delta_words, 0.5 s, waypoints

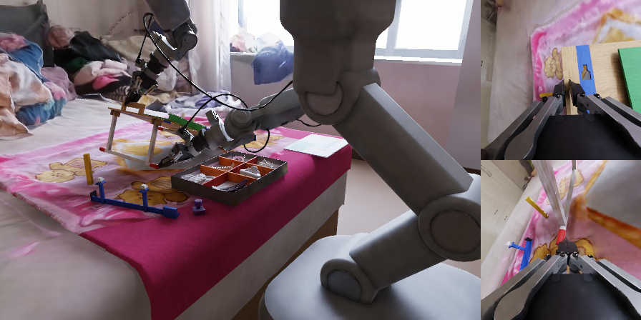R -260 420 1129, -85 52 6, 37 53 76, 0. L -374 245 1263, -63 78 1, 55 44 71, 9. Camera 466, 0 33 94, 100 0 0

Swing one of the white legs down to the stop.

R left 22 up 17 near 28 tipnear 2 ccw 3 tipleft 6 L tipaway 0 close 9
